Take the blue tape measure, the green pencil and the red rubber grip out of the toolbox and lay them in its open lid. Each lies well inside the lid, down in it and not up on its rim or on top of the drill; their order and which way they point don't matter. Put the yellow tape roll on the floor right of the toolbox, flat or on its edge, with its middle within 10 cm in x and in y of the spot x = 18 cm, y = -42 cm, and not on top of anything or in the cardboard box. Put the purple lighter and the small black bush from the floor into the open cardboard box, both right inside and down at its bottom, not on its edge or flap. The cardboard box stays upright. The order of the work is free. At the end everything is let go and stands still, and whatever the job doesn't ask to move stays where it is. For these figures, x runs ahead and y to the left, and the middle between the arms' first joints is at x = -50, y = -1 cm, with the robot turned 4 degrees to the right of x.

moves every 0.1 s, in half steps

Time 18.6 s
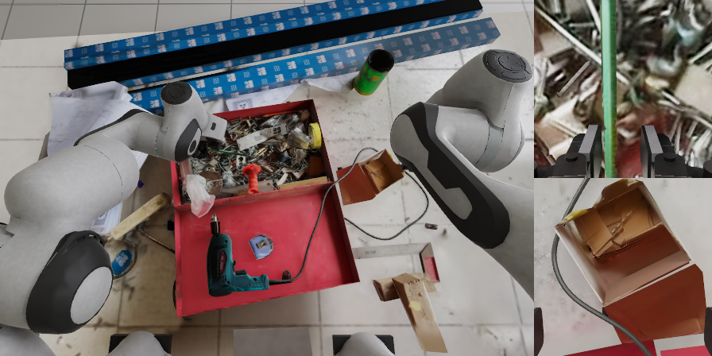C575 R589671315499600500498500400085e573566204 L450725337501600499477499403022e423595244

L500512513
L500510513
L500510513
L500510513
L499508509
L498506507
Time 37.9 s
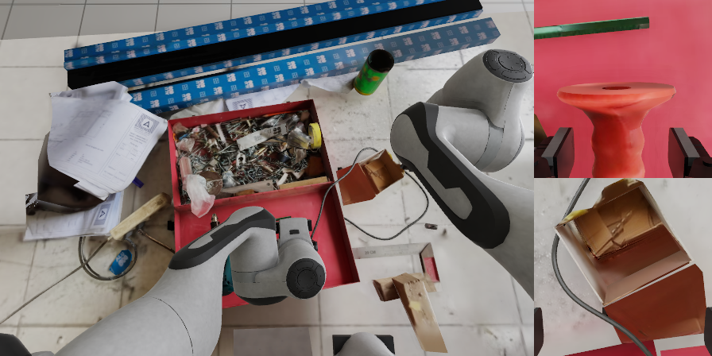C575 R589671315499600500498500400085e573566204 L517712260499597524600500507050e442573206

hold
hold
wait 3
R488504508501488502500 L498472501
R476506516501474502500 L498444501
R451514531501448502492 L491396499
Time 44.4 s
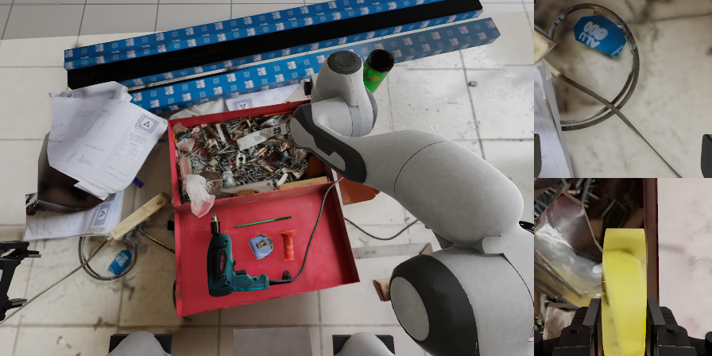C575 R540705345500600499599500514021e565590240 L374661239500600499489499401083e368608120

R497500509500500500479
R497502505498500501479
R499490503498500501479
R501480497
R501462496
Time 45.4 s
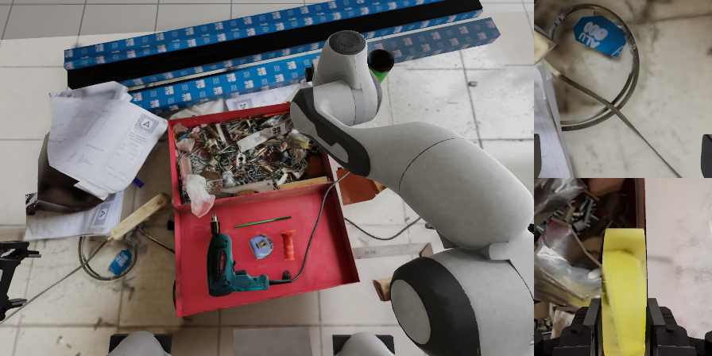C575 R540695349501600500599499514021e565589239 L374661239501600499489499401083e368608120

R498430475
R500454475
R498474475
R498484475
R498486475
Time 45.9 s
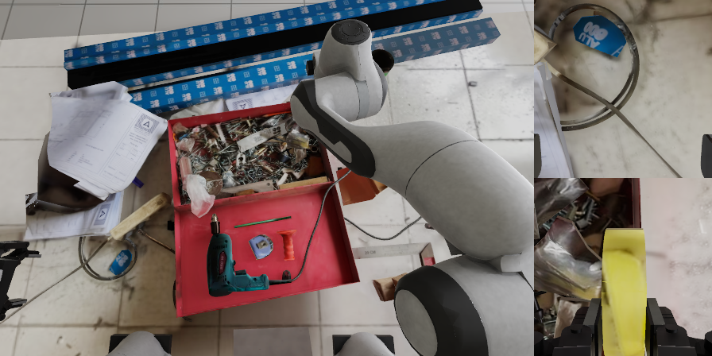C575 R541689349502600500599498514021e565587237 L374661239501600499489499401083e368608120

R498486475
R497486478
R498486480
R496488482
R498494486
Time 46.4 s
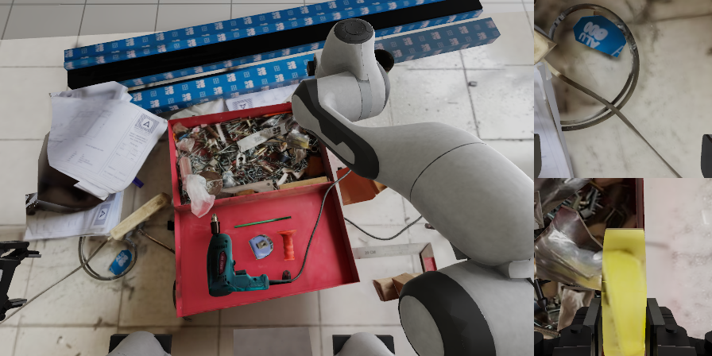C575 R540687347500600499599500515021e566585236 L374661239501600499489499401083e368608120

R499498492
hold
R499504503
R498504507
R498504507
R498502507
R498502507
R498502507
R498502507
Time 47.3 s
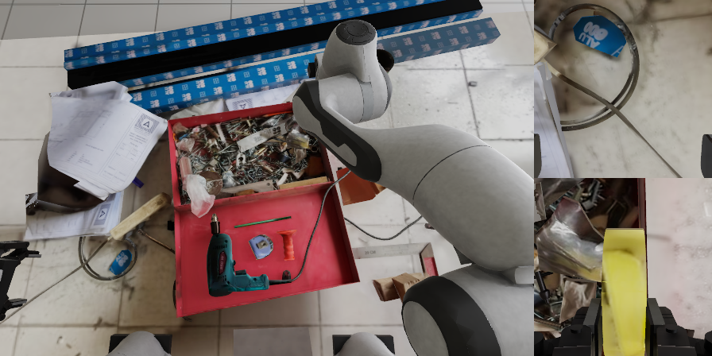C575 R540687346500600498599500514021e566584235 L374661239501600499489499401083e368608120

R498504507
R498504507
R499504504
R499504504
R499504504
R527502512
R554502523
R603498538
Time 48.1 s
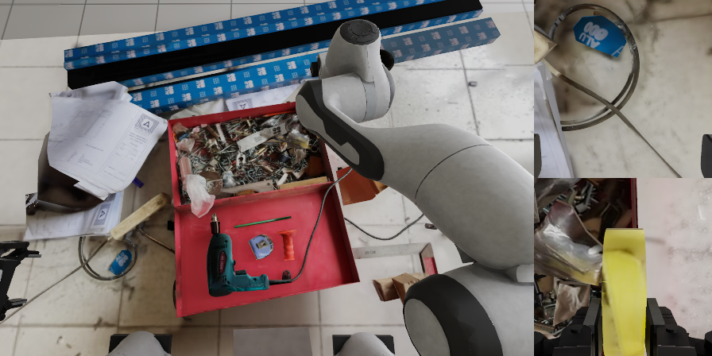C575 R544687347500600499599501515021e567585235 L374661239501600499489499401083e368608120

R643496550
R670496558
R679498560
R651524552
R620550545
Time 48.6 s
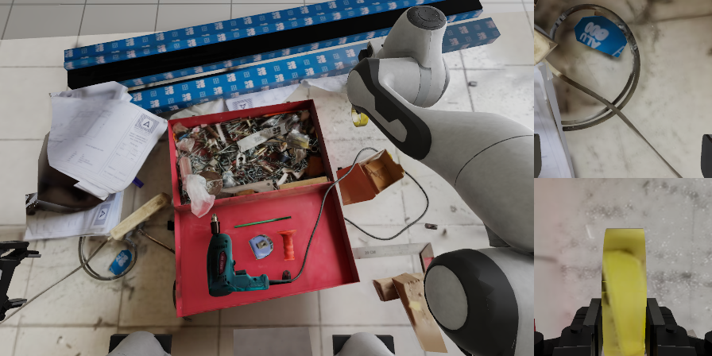C575 R575688356499600500599501514021e576589239 L375661239501600500489500401083e368608120

R562588528
R516616516
R491616511
R485604507
R492568507
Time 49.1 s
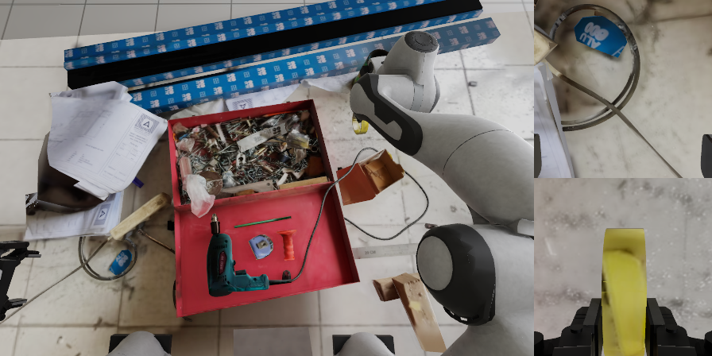C575 R579708358497600498599503514021e580598246 L375661239501600500489500401083e368608120

R500536506
R506510506502500493490
R508498506502500493490
R508496506502500493490
R508498504500500494490
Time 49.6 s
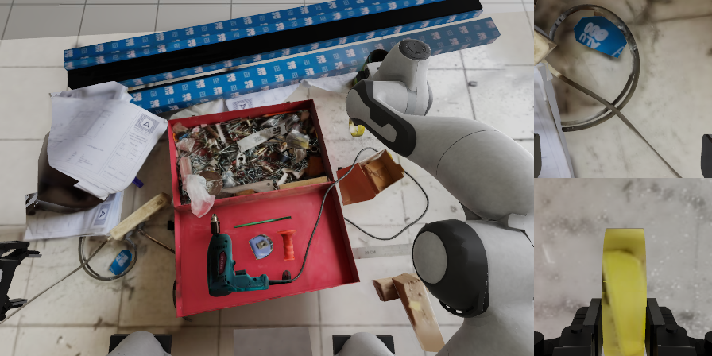C575 R578712358497600499599504515021e580601248 L375661239501600500488500401083e368608120

R508498504500500494490
R508498504500500494490
R508498504500500494529
R508496504500500494529
R508496504500500494529
R508496504500500494520
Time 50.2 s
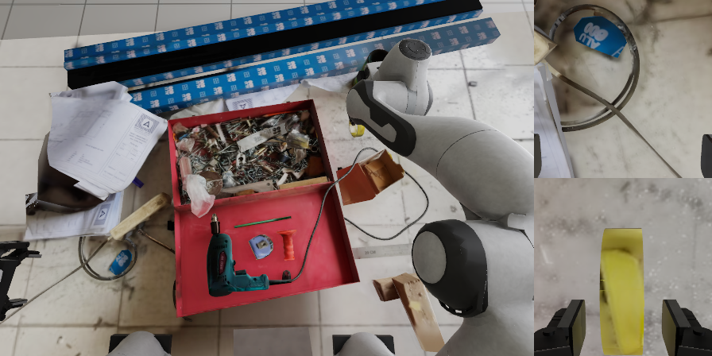C575 R579712358497600499599503515046e579601248 L375661239501600499488500401083e368608120

R505498503500500494508
hold
hold
R504500499
R506500498
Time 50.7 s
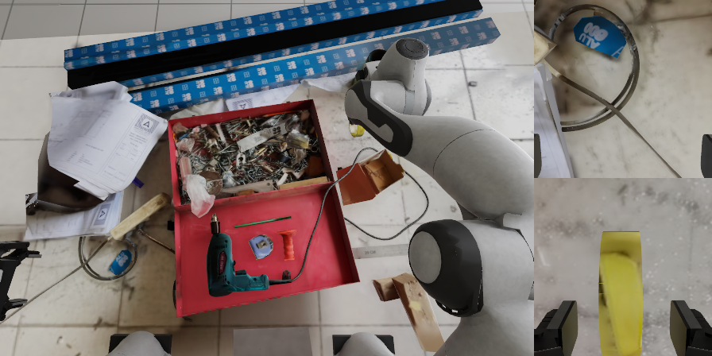C575 R579712359499600499599501515050e578601248 L375661239501600499489500401083e368608120

R504500499
hold
hold
hold
R499472498
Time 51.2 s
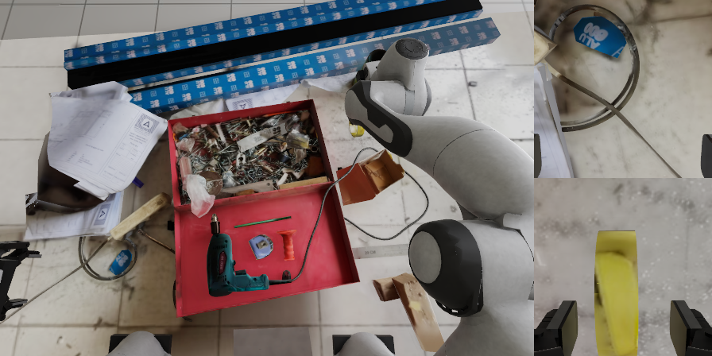C575 R579712359500600499599500514050e578601248 L375661239501600499489500401083e368608120

R499444498
R510406480500506500500
R521374460501512502500
R542384421501538502500
R558406387499562503500
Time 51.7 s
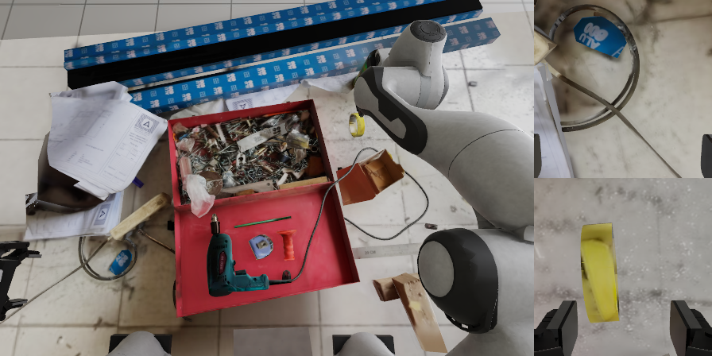C575 R584697358502600500600498504050e579594243 L375661239501600499489500401083e368608120

R571446349499580504500
R575478324498588507500
R575494316501590508495
R574498314503592510495
R572496315507592508494
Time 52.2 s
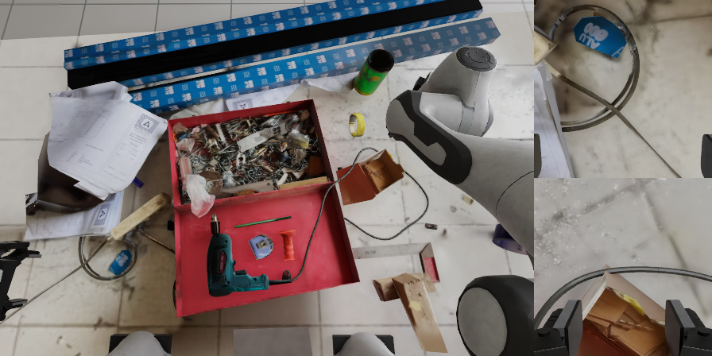C575 R603694332503600497587496451045e580579227 L375661239501600499489500401083e368608120

R569492318507594508500
R567490318509594508500
R566488321509594508500
R565488325509594508500
R564490328509594508500
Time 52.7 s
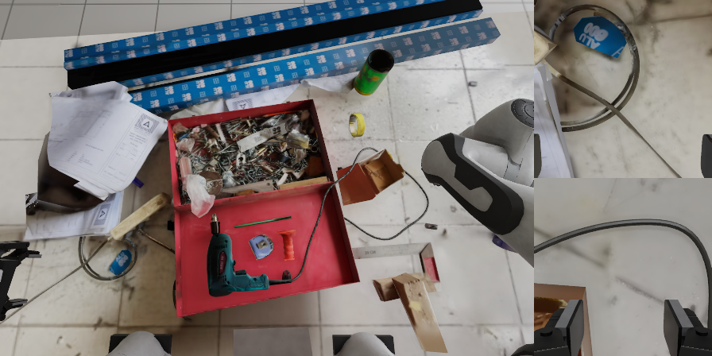C575 R621693303503600496545495411043e581570211 L375661239501600499489500401083e368608120

R559496333511594507495
R558502340511594507495
R545534359510582505495
R536566377510570505500
R512604414508544506500
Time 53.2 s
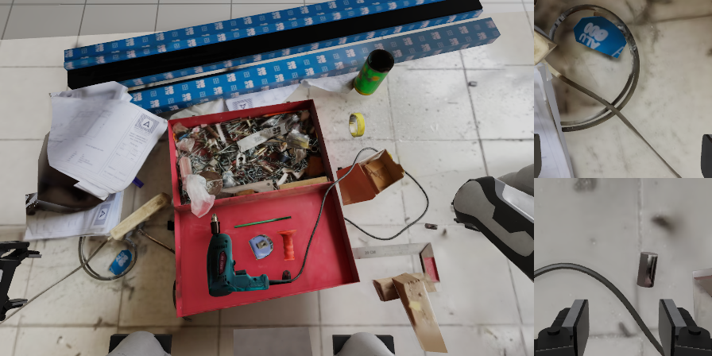C575 R635696279502600498498498400038e582566199 L375661239501600499489500401083e368608120

R495630445506526506500
R485628473506514504500
R486620488504508505500
R488584495503504503500
R489550497
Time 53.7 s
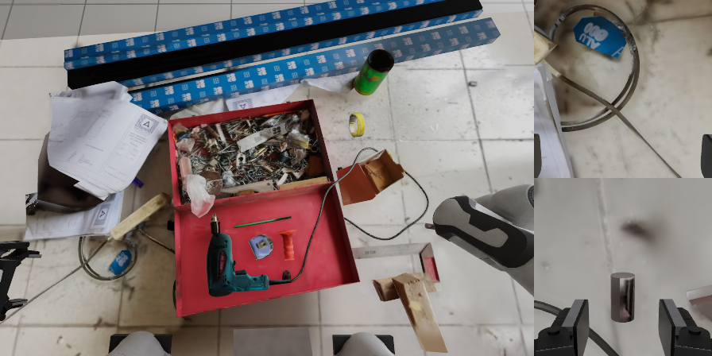C575 R635717272501600498487499401038e587570210 L375661239501600499489500401083e368608120

R492520501504500505500
R492502502506502504500
R492498502506502504500
R489500499506502504500
R491500497504500505500
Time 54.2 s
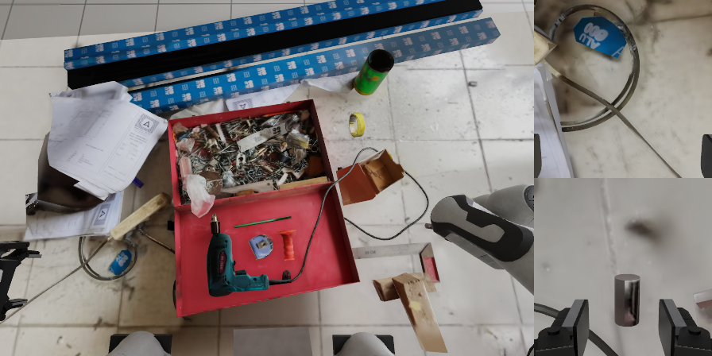C575 R635718273500600499487499401038e587571212 L375661239501600499489500401083e368608120

R492500494
R496500493
R498500492
R498500492
R498498494
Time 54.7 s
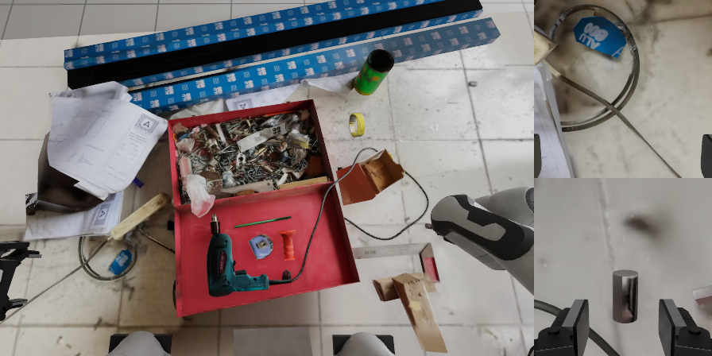C575 R634719273499600500487500401038e588571212 L375661239501600499489500401083e368608120

R497498497
R498496501
R498494501
R498494501
R500494500
R500496500
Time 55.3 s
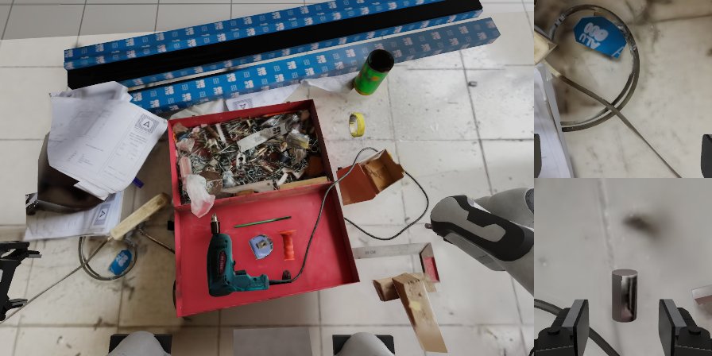C575 R634718273499600500487500401038e587571211 L375661239501600499489500401083e368608120

hold
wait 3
R499516498
R499532498
R500544500500502500500
R503556501
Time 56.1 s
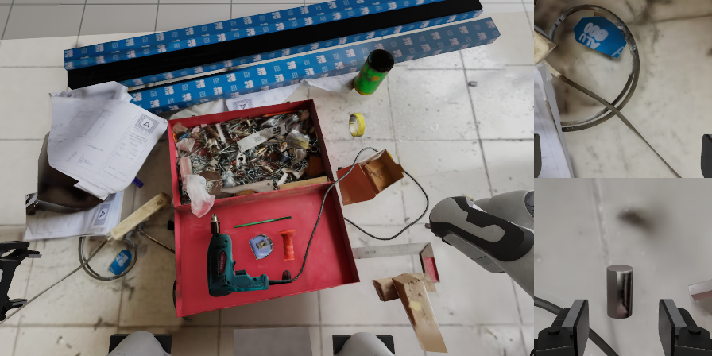C575 R633719272498600501486501401038e587571211 L375661239501600499489500401083e368608120

R506558504
R508556506
R509550508
R509542510
R510534511
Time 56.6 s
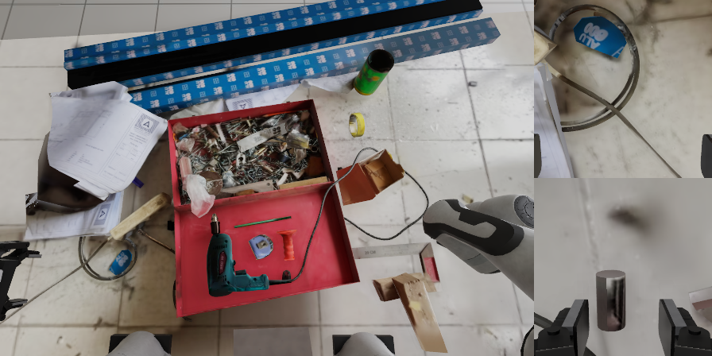C575 R633724271498600501486501401038e589573215 L375661239501600499489500401083e368608120

R511530513
R513526513
R513524513
R513524513499500498462
R511522513499500498462
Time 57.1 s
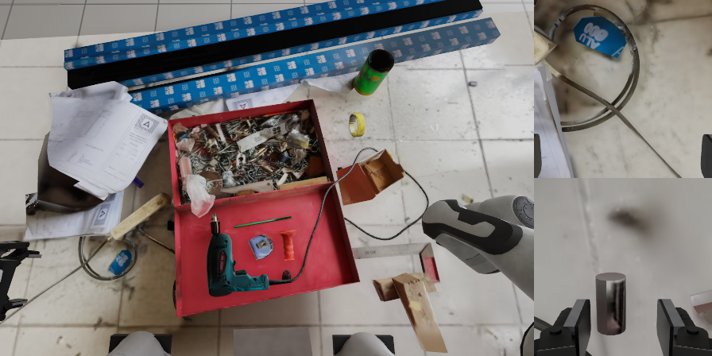C575 R633725271498600501486501401029e590574216 L375661239501600499489500401083e368608120

R511522513499500498463
R508518510497500499478
R506516504498500501486
R502516499498500501486
R499494496496500501486
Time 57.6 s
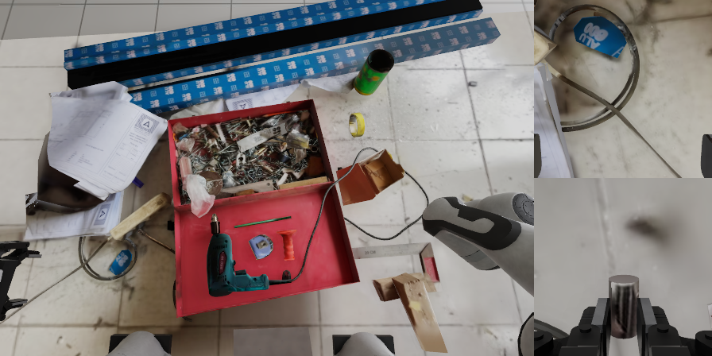C575 R634726273499600502486502401014e590574217 L375661239501600499489500401083e368608120

R498472494
R497432497
R495390497
R485350507
R475320512
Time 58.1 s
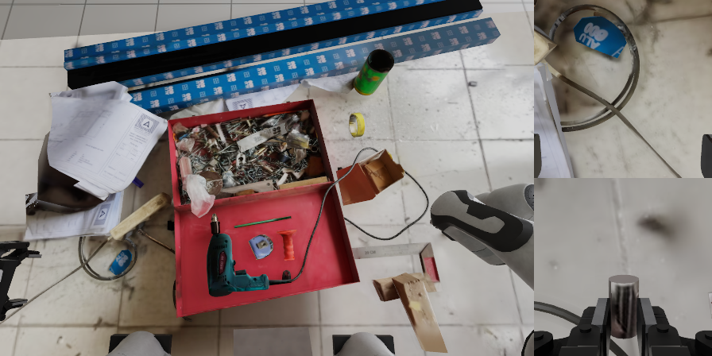C575 R634718276497600500486500401014e588572213 L375661239501600499489500401083e368608120

R468328511
R466348505
R475398489
R486440477498502494490
R493468471496502495490
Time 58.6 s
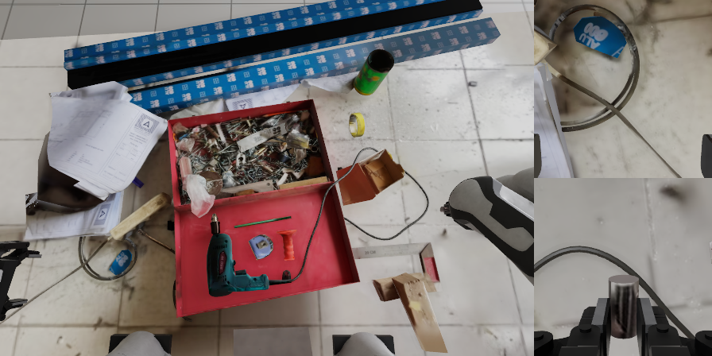C575 R631698281497600503487503401014e582566200 L375661239501600499489500401083e368608120

R496482468494502496490
R496482468494502496490
R496482470494502496490
R496480474496502495490
R492480482
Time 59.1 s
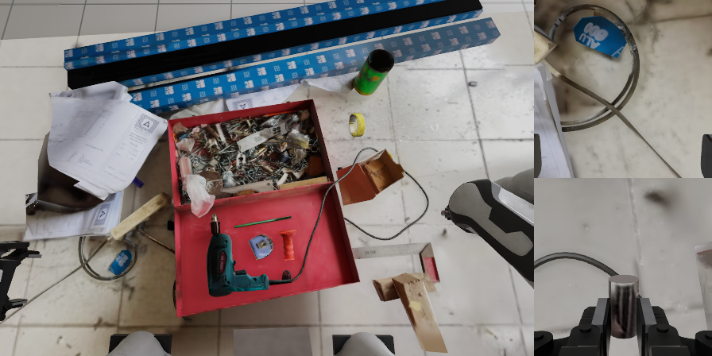C575 R631698278498600500486500401014e582566199 L375661239501600499489500401083e368608120

R492480490
R494484494
R497492499
hold
R503504503
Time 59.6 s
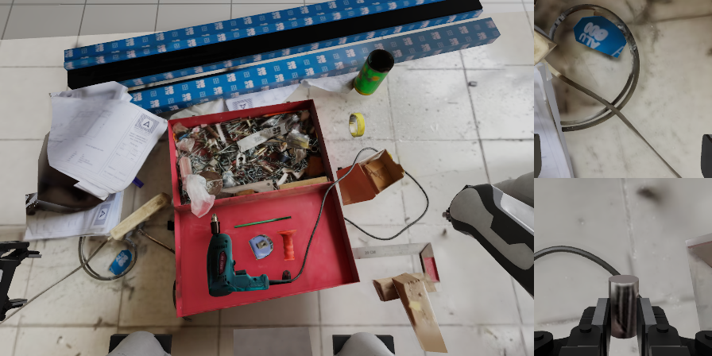C575 R629695277499600501486501401014e580564194 L375661239501600499489500401083e368608120

R505508503
R505506503
R505506503
R503506503
R504506505
R504506505
R504506505
R487506523499492498490
R468504544501484496490
R434502580501468491490
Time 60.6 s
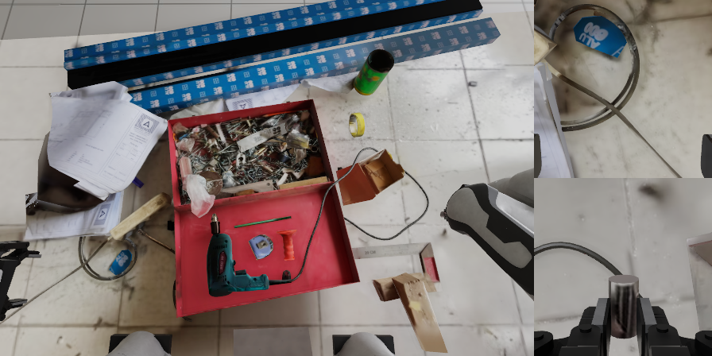C575 R628696278500600500490500401014e580565196 L375661239501600500489500401083e368608120

R407502610504458486490
R385502632503450484490
R376504641505448484490
R377506645503446484490
R383508645503444484490
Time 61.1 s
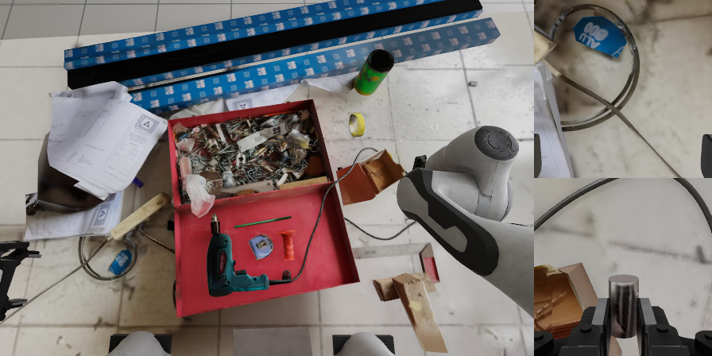C575 R605695300510599503523501403014e576567205 L375661239501600500489500401083e368608120

R406530631504452486490
R424550617505460488490
R465580581502474493490
R498602551501486497490
R518606530
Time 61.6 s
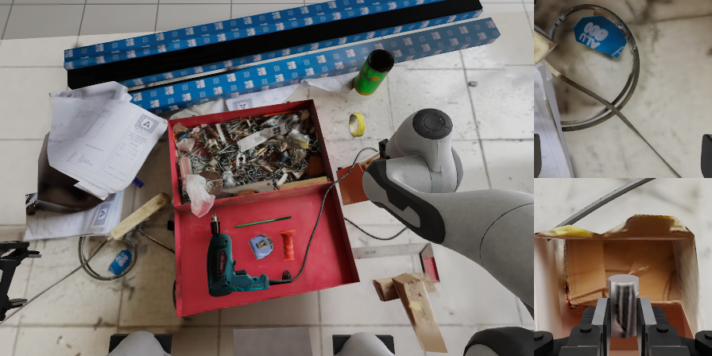C575 R593704315515599506543499410014e575573219 L375661239501600500489500401083e368608120

R526600521
R527586519
R525574519
R518550522
R514532523
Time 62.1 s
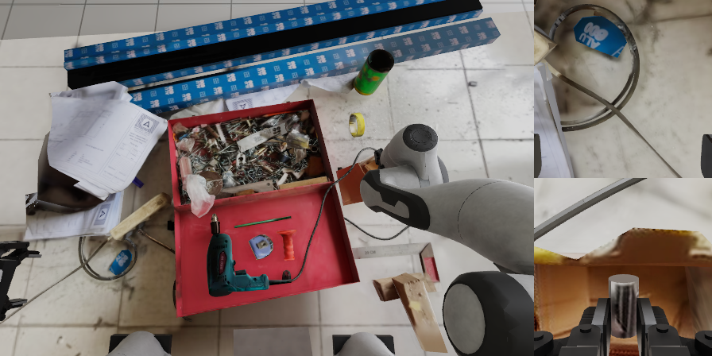C575 R597723315515599505544498410014e577581230 L375661239501600500489500401083e368608120

R509516522
R507504521
R506506517
R507508517
R507508517
R507508517
R506508517504502501514
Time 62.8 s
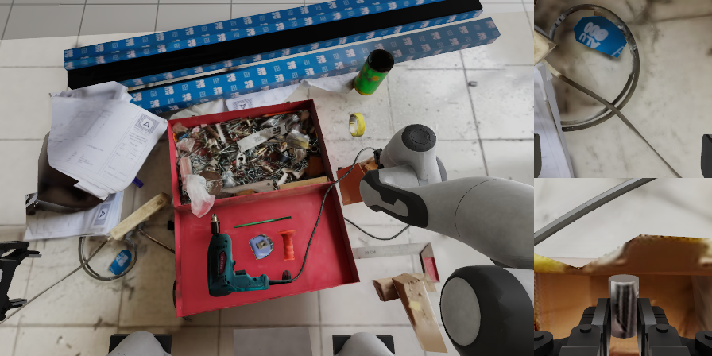C575 R598724316515599505544498410014e577582232 L375661239501600500489500401083e368608120

R506506517504502501513
R505506515504502501513
R506506511503500501505
R504500505
R500494500
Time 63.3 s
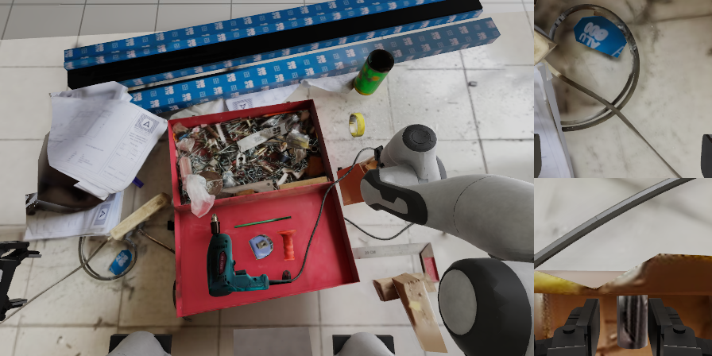C575 R599726318515599508543501410027e578583234 L375661239501600500489500401083e368608120

R497494497
R494494496
R494494496
R494494496
R496494495
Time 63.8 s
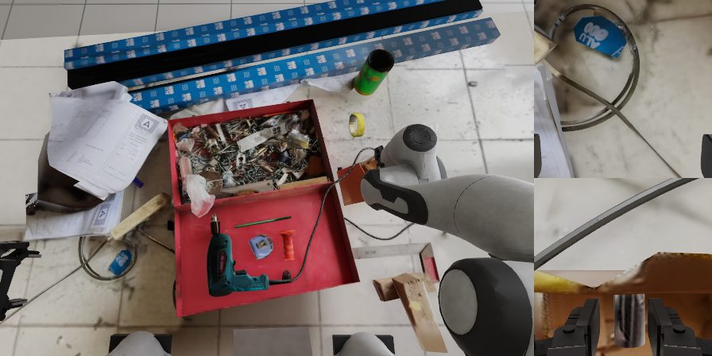C575 R599726318514599508543501410027e578583234 L375661239501600500489500401083e368608120

R496494495
R498494494
R499494496
R501494496
R501494496
R501464496
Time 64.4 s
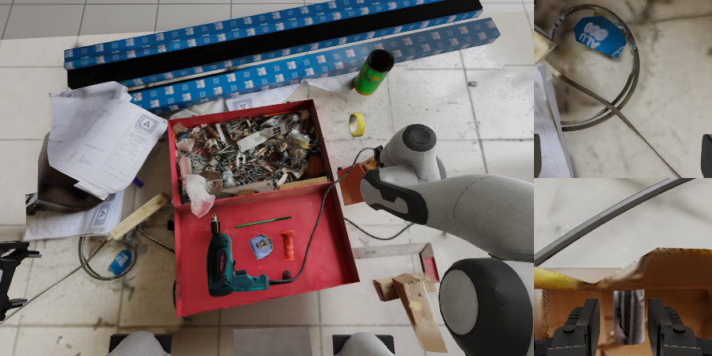C575 R598725318514599507544501410027e578583233 L375661239501600500489500401083e368608120

R501436496
R501386496
R499346496
R487318492
R472306486
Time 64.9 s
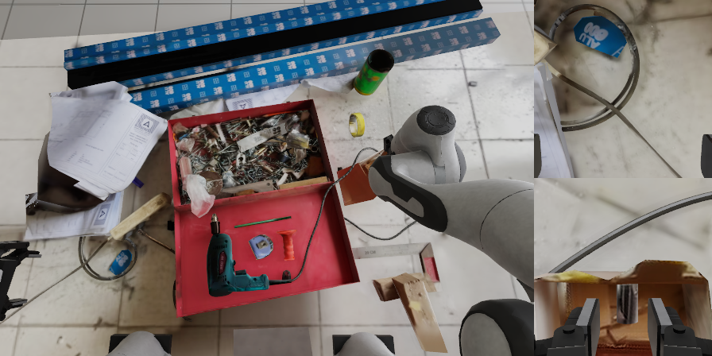C575 R600708320517598507545499410027e577576224 L375661239501600500489500401083e368608120

R419342478506484504500
R371384472508464506500
R328444463511450507500
R305488456509446508500
R299510456511444507500
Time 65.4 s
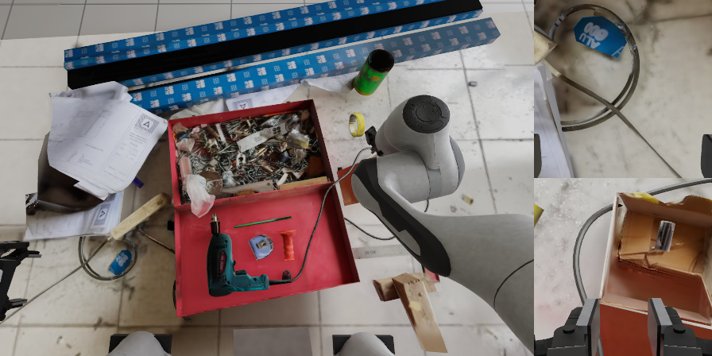C575 R576684317515598516566502425027e571566205 L375661239501600500489500401083e368608120

R302514459511444507500
R309508463513442506500
R315502468512442505500
R318498471514442504505
R320496470514442504505
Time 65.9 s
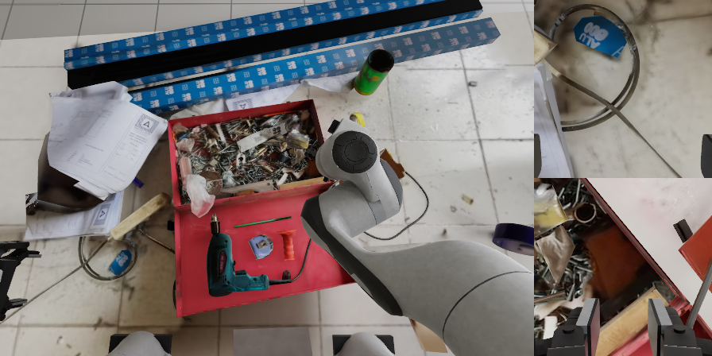C575 R539686311505596526589507456029e565565200 L375661239501600500489500401083e368608120

R321496472513442502506
R321498472515442501500
R319500475515442501500
R314506478513440502500
R311512481511440503500
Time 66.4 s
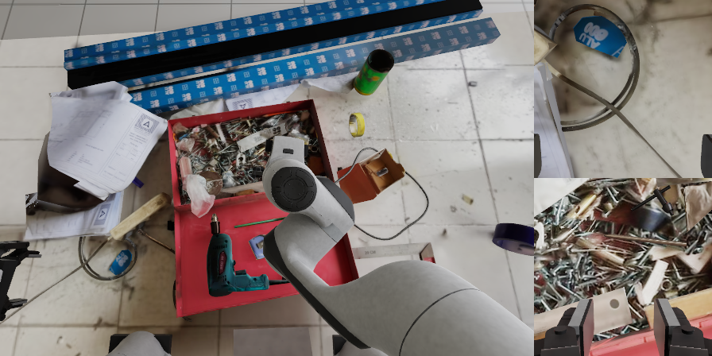C575 R509683305495594535599509490033e561565199 L375661239501600500489500401083e368608120

R307516489509440503500
R303518495509440503500
R298520498509440503500
R295522497508440504500
R293522496508440504500
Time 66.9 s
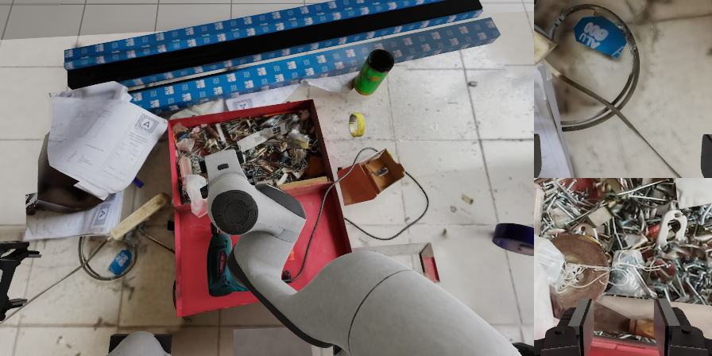C575 R471682299481591537594506533033e554569208 L375661239501600500489500401083e368608120

R291522496508440504505
R291522496508440504505
R288524495508440504505
R288526495509440503500
R295548503509444501500
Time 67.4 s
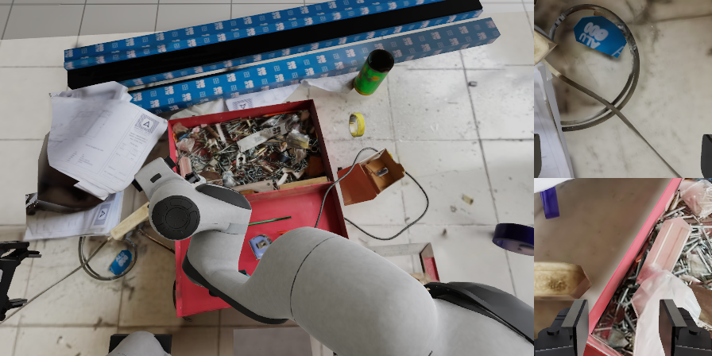C575 R436682295467588534574502567038e544579220 L375661239501600500489500401083e368608120

R299570510507446502500
R325614532503464501500
R346652550499480503500
R375672562499492503500
R393680566
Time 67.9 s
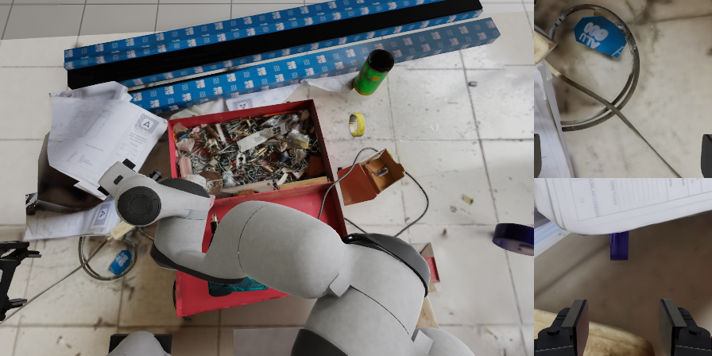C575 R411698298461588528560500580038e530598233 L375661239501600500489500401083e368608120

R412656558
R423626548
R441578532
R456544521
R470522510
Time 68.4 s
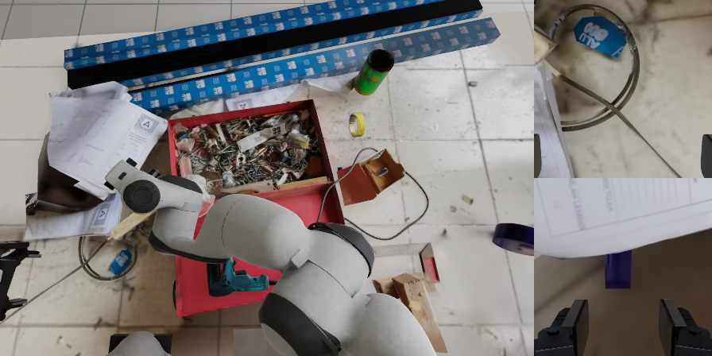C575 R403715305460588527560502580038e521617239 L375661239501600500489500401083e368608120

R477514506
R482514502
R485520499
R486522496
R489520497
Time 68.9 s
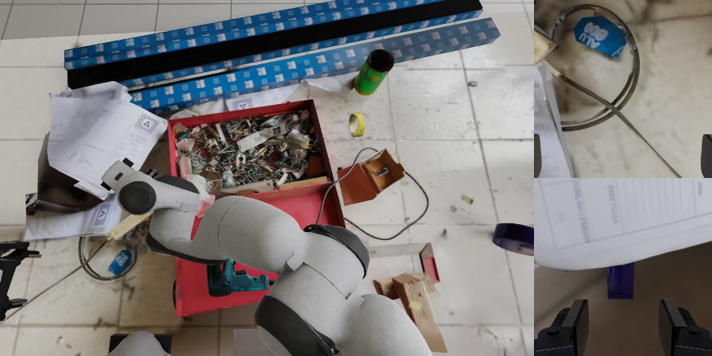C575 R401716305461587529559500581038e520619238 L375661239501600500489500401083e368608120

R492514501
R497504503
R500498506
R501494504
R503492501
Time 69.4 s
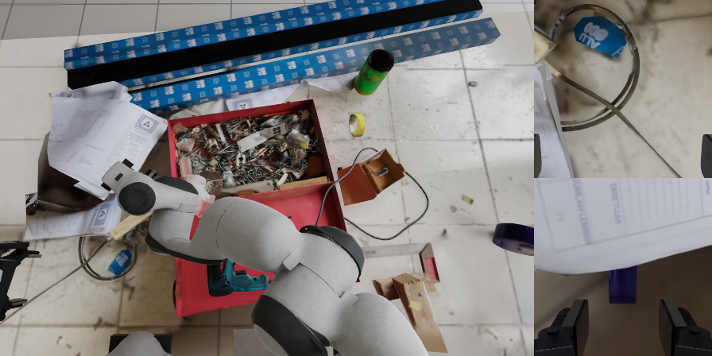C575 R400718306461587529559500581038e518621238 L375661239501600500489500401083e368608120

R501496497
R503498495
R503498495
R503498495
R503498495
R503498495
R494514502
R486532509
R479546513
R471556520
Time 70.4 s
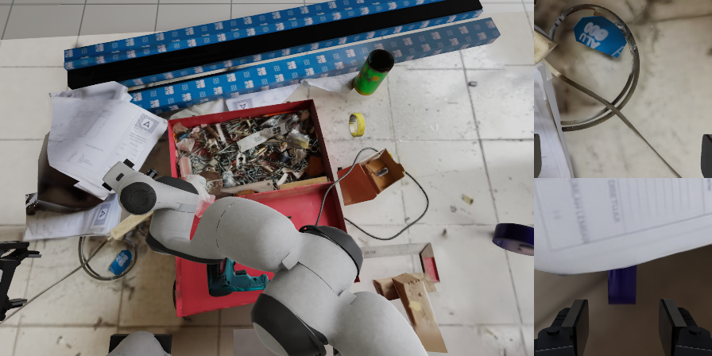C575 R399720306461587529560500580038e518623238 L375661239501600500489500401083e368608120

R469552521
R470544518
R474532517
R477522514
R481514513
